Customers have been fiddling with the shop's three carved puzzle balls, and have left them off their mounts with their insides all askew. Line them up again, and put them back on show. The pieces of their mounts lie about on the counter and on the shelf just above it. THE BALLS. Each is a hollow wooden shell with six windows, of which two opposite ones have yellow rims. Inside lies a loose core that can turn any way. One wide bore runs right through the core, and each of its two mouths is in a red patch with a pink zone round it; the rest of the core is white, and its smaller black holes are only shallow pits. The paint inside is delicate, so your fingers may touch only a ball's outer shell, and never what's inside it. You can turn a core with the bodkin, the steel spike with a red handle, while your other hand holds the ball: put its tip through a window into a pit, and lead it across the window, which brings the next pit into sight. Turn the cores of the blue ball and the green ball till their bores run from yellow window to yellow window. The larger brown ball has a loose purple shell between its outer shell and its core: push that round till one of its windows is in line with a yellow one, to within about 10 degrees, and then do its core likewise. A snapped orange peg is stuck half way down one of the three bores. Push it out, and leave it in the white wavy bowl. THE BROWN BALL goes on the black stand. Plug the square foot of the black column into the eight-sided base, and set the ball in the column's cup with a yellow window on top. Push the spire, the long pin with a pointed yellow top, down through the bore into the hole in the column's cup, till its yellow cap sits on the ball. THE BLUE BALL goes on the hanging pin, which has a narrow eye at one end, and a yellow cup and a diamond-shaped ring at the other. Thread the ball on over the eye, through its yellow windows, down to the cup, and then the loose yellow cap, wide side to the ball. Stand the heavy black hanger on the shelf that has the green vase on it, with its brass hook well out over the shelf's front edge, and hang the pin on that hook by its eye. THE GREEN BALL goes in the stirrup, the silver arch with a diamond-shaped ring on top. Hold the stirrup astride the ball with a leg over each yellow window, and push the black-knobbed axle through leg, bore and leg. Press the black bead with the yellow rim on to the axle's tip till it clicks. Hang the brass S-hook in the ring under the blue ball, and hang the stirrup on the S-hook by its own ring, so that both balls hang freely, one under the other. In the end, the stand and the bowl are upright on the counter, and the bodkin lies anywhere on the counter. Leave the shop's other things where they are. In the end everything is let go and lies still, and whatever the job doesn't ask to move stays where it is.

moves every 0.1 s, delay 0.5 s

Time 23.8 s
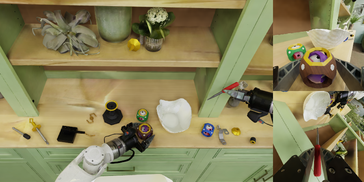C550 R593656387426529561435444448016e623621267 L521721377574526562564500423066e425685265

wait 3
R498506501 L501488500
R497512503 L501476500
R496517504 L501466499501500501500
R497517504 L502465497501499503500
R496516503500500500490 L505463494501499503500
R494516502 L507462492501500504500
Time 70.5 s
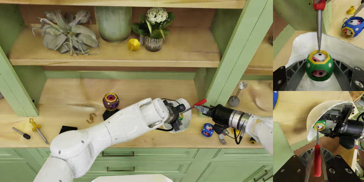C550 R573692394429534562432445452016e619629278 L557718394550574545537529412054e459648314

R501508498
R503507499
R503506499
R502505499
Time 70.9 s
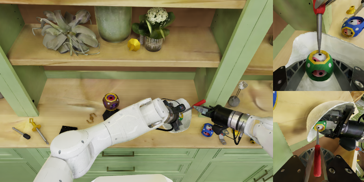C550 R572693394429533562432445452016e618630278 L557718394550574545537529412054e459648314

R503501499
R505499499
R508497499
R509495500
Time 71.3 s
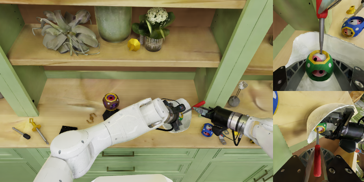C550 R572695393429533562432444452016e618630278 L557718394550574545537529412054e459648314

R506497501
R503499501
R492493503
R483485506
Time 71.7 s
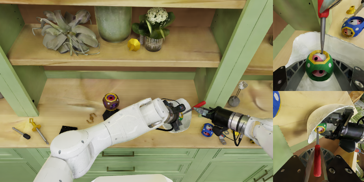C550 R573694393428533561433444452016e618630278 L557718394550574545537529412054e459648314

R483486504
R491493501
R498500499
R498500499
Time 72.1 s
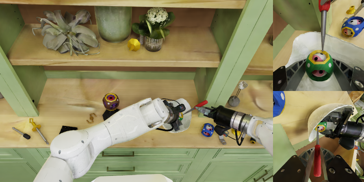C550 R575693394430534562431444453016e619629278 L557718394550574545537529412054e459648314

R498500499
R498500499
R498500499
hold
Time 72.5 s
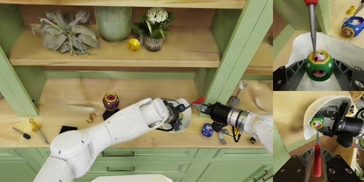C550 R571689395429534562432445452016e619628277 L557718394550574545537529412054e459648314

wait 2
R499502500
R497504500
R497505499
R496506498
R497506499
R497506499
R500505499
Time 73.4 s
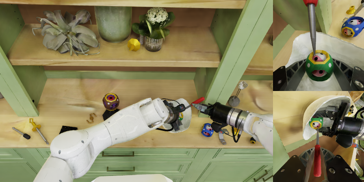C550 R570689395429533562432445452016e619628277 L557718394550574545537529412054e459648314

R504505499
R506505499
R507505499
R507505499
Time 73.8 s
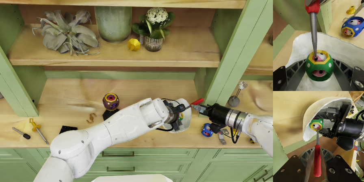C550 R569691394429533562432444452016e619629277 L557718394550574545537529412054e459648314

R507506499
R507507499
R506507499
R506508499
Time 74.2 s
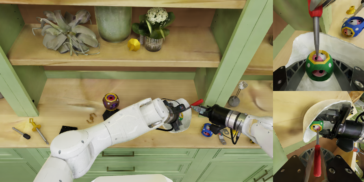C550 R570692393428533561433444452016e619629278 L557718394550574545537529412054e459648314

R505508499
R505506500
R504503500
R506501500
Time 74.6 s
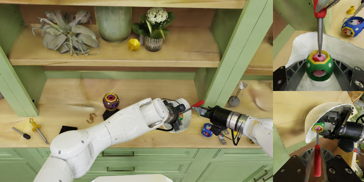C550 R571693393428533561433444452016e618629278 L557718394550574545537529412054e459648314

R508499500
R510496500
R510494501
R508496502
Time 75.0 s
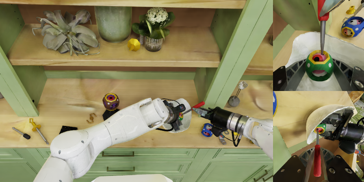C550 R572695393428533561433444452016e618630278 L557718394550574545537529412054e459648314

R505498502
R494492504
R484484507
R485485505
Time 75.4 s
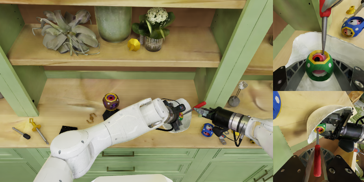C550 R574694392428533561433444452016e619629278 L557718394550574545537529412054e459648314

R493493502
hold
hold
R498500499
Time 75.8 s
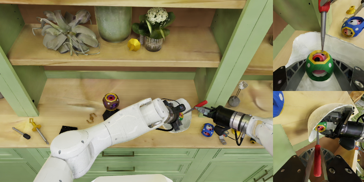C550 R572691394429534562432444453016e619629277 L557718394550574545537529412054e459648314

R497500497
R497501498
R498503499
R498507500
R497509500
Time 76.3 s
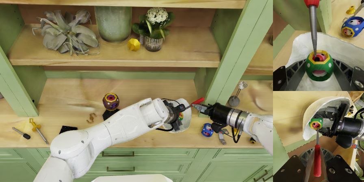C550 R570690394429534562432444452016e619628277 L557718394550574545537529412054e459648314

R500509500
R505508500
R506507501
R505507501
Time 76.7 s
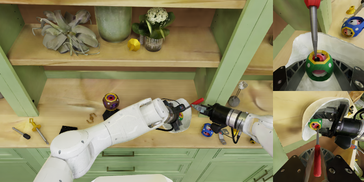C550 R569690393429533562432444452016e619628277 L557718394550574545537529412054e459648314

R502508501
R501510500
R497512500
R495513500
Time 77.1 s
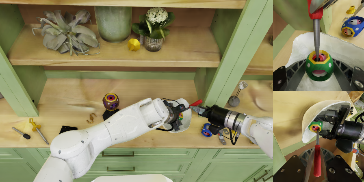C550 R569693393428533561433444452016e619629278 L557718394550574545537529412054e459648314

R494514500
R494513500
R494512500
R495511500
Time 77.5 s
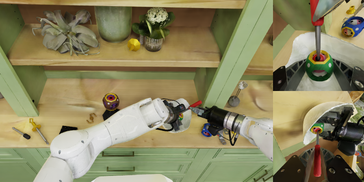C550 R568695393428533561433444451016e618630279 L557718394550574545537529412054e459648314

R498507500
R501504500
R504499501
R506496501
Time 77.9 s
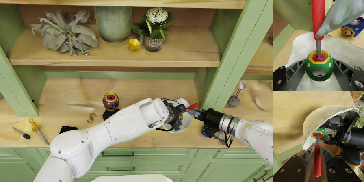C550 R565699393429533562433444452016e617631280 L557718394550574545537529412054e459648314

R508494501
R509493501
R509492501
R509491502
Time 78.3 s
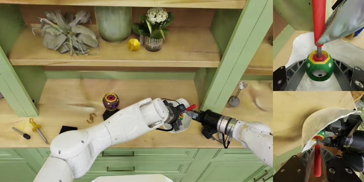C550 R564701393428533561433444452016e617632280 L557718394550574545537529412054e459648314

R509491502
R509491502
R511490502
R512489502
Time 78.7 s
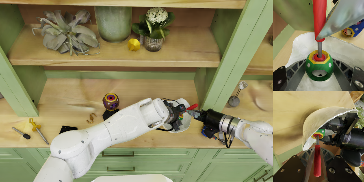C550 R566698393428534561433444452016e618631279 L557718394550574545537529412054e459648314

R514487502
R514486502
R515485502
R516485502
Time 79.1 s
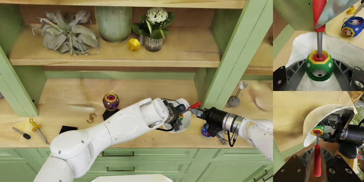C550 R568695393428534561433444452016e618630278 L557718394550574545537529412054e459648314

R512490503
R507495503
R503499501
R503500501
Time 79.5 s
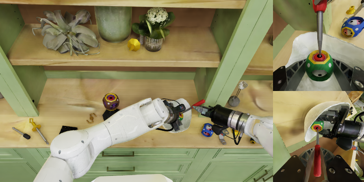C550 R572690393428534561433444452016e619628277 L557718394550574545537529412054e459648314

R503500501
R502500501
R502500501
hold
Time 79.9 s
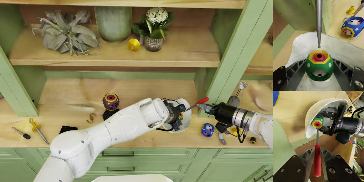C550 R575688393429534561432444452016e619627276 L557718394550574545537529412054e459648314

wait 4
R504489497 L497488498
R508478494 L495477496
R507469493500500501490 L494469497
R503468492499500502490 L493469496499501500500
R494476495495504508490 L485471497499502502500
R487484498492508513490 L478472498500503503500
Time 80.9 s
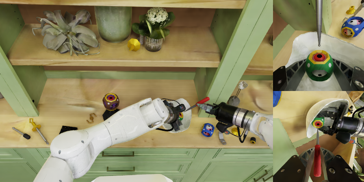C550 R576687393429534562432444452016e620626275 L557717394550574545536529412054e457647314

R479495498490507514490 L472476498500503503500
R478501499489507513490 L470479497500503504500
R478503500489508513490 L467483497500504506500e475470504
R478502499490508514490 L467485497499504506500e477466503
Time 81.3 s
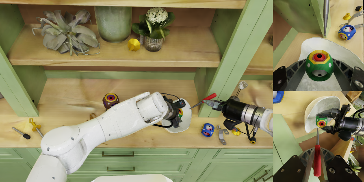C550 R580676391430533564433439458016e622624270 L553705392549575544535529411054e451643316

R478503499490508514490 L463490497497504509500
R478504499489508514490 L463496494495504510500
R477504499489507514490 L463502492494504512500
R477503499489507513490 L463508492492503514500
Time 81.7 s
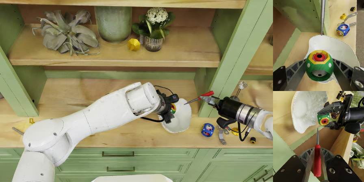C550 R573674393433530568442422477016e623623267 L542696390547578540528530409054e442635317

R477503499489508513490 L465513491491502515500e514470502
R476502499490508514490 L468515491490502515500e521472502
R477502499490508514490 L469517490490503516500
R477503499489507514490 L469518491491502516500
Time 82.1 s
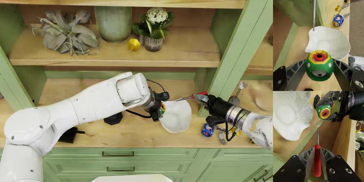C550 R567675394437527573457410497016e623623266 L528694386539587531518526405054e437622318

R476502500490507514490 L470519490492502515500
R476501500490508514490 L469518491493502514500
R475502499489507514490 L468517491494501513500
R475501499490507514490 L468516491495501513500
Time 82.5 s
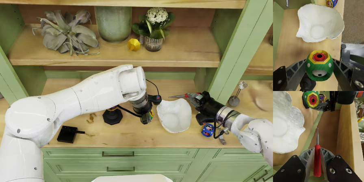C550 R561676395443527577476404516016e623623266 L515700381520597515511513401054e443613318

R483500499495504508490 L467515492496501512500
R489501496 L467514493498501511500
R496501497 L466514493499500510500
R496500497 L467514491499500509500e499496499
